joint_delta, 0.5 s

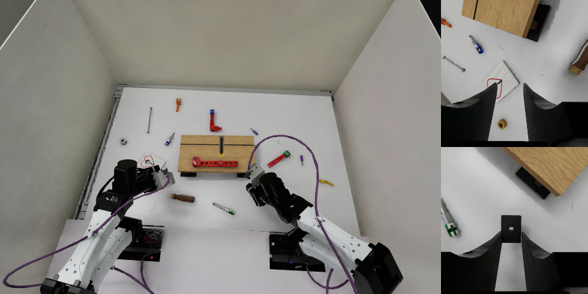R joints 42 52 22 -15 0 -1, 186 -141 66, 54 47 -70, 67 -74 2, 27. L joints -10 34 25 -31 20 60, 221 236 117, 63 -47 -62, -77 -35 -53, 37. Camera -108 -23 984, 47 2 -88, 5 -100 0

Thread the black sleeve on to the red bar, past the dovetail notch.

R352746849201250087488 L402967821509784419499
